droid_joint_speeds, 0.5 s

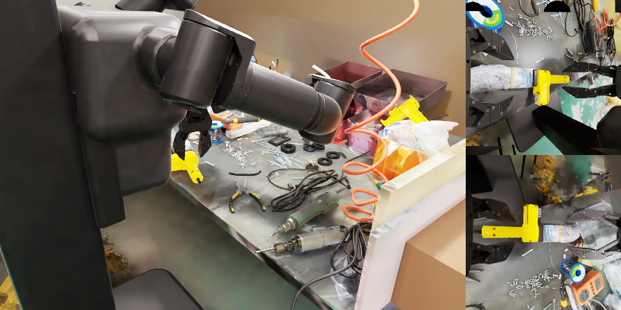R joints -67 -20 88 -130 -127 51 -72, 184 101 79, 13 38 -92, 95 -30 1, 45. L joints 49 79 30 -119 20 -4 -73, 241 267 63, -18 -57 -80, -95 30 0, 78. Camera -332 -764 602, 54 70 -47, 79 -61 0

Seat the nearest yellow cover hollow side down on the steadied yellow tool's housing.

done
